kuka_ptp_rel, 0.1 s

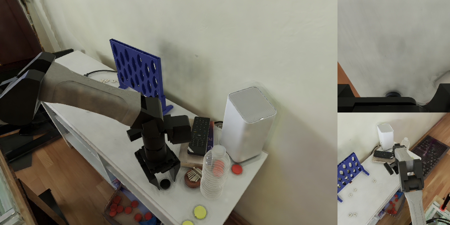R joints -38 164 132 -57 0 -114, 390 -363 16, 0 -1 -100, 97 -26 0, 48. Camera 206 -599 585, 49 54 -69, 71 -70 -5

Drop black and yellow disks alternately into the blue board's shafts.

PTP_REL {A1 0.02, A2 0.06, A3 0.04, A4 -0.07, A5 -0.02, A6 0.02}
